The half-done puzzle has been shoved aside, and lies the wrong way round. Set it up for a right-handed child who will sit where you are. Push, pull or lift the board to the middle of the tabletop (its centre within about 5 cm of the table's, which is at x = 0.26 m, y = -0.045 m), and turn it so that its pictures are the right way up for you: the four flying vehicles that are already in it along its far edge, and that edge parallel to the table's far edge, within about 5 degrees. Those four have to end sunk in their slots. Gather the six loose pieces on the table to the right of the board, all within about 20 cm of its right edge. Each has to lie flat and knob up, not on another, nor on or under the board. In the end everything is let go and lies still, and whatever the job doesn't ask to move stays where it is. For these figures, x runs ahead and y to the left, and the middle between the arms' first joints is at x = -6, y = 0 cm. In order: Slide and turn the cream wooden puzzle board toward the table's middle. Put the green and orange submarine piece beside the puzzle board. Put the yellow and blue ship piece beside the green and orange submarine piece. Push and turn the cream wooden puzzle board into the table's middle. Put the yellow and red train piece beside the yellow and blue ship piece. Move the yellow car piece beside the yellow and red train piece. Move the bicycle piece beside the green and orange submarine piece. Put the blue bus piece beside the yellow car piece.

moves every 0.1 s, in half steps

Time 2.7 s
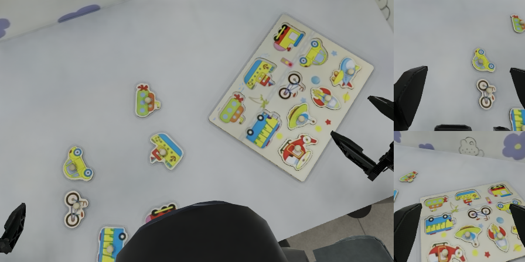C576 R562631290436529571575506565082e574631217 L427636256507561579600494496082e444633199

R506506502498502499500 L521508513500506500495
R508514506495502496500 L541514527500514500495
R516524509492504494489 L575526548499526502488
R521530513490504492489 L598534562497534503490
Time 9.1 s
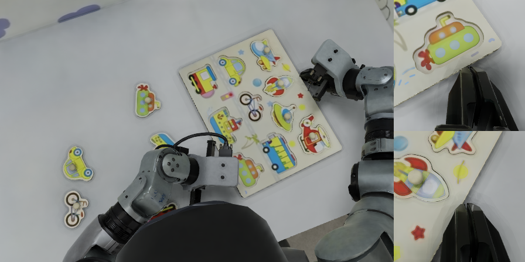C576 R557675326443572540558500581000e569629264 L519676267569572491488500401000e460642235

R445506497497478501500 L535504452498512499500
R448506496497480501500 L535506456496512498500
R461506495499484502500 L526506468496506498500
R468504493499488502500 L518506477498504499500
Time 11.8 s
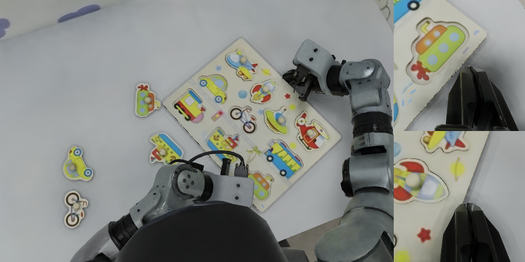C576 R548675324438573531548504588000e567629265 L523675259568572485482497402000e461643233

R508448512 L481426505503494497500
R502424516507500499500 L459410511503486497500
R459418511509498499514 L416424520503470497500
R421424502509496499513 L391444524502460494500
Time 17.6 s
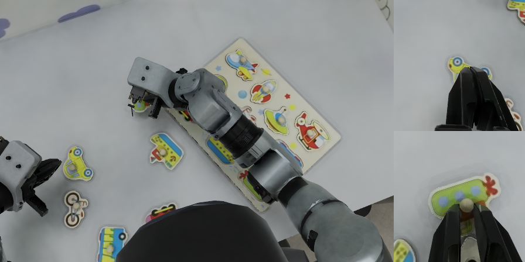C576 R476667312437575521533501594011e533633268 L440658275546571554577499436000e439630210

R536486513500510500490
R576482527500522500490
R602482536499532502490
R626486545499540502490
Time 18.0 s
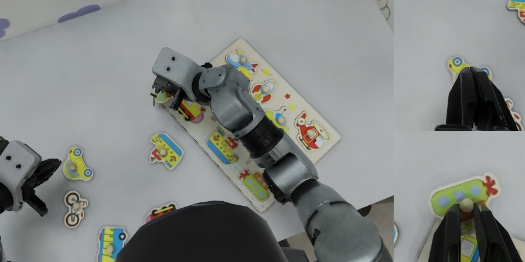C576 R490665316441575530545500589011e540635267 L440658275546571554577499436000e439630210

R630488547501542503490
R635492549501542503490
R637494550501544503490
R637496550499544502490
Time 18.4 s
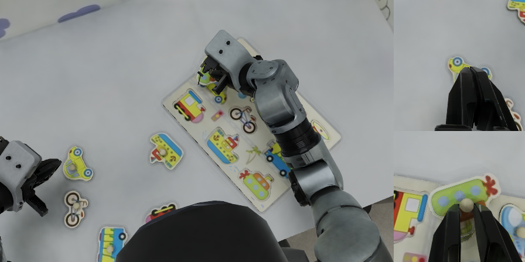C576 R513664325451575544566499575011e549636266 L440658275546571554577499436000e439630210

R638498548498544504490
R641500547498544504490
R641502545498542504490
R643502548498542504490
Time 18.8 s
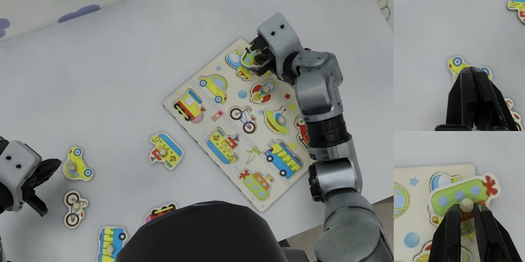C576 R536663333463575555582499557011e556634266 L440658275546571554577499436000e439630210

R645504547499544502490
R638516544498542504490
R632524541501540503490
R594542528499528502490
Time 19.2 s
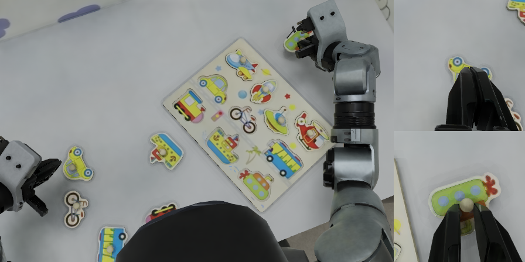C576 R559666340476575562593499536011e560630269 L440658275546571554577499436000e439630210

R561556514499518502490
R528550505499508502490
R517536501501506503490
R510516502
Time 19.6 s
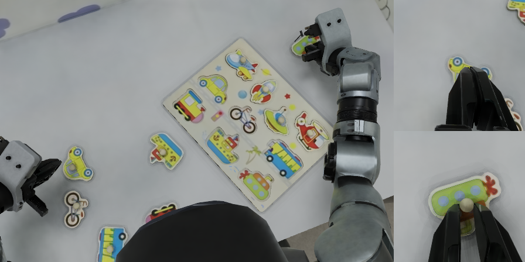C576 R563674341479575562595500532011e560629270 L440658275546571554577499436000e439630210

R508506501
R506502500
R507502499
R508502497
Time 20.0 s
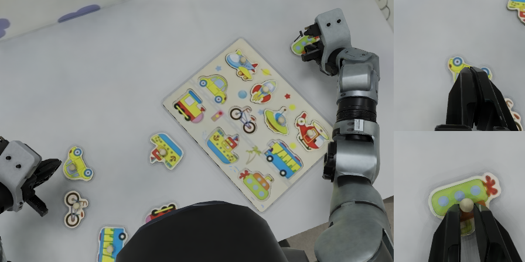C576 R563674342479575563595500532011e560629270 L440658275546571554577499436000e439630210

R508502497
R506502496
R505502498
R503502497
